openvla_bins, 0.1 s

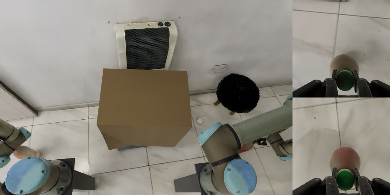R 815 321 1318, -10 55 83, -5 -84 54, 32. L -899 345 1175, -13 34 93, 96 -18 21, 30. Camera 1567, 7 -48 -88

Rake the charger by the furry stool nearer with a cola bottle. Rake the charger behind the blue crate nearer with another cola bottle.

128 128 128 128 128 128 17 128 128 128 128 128 128 17
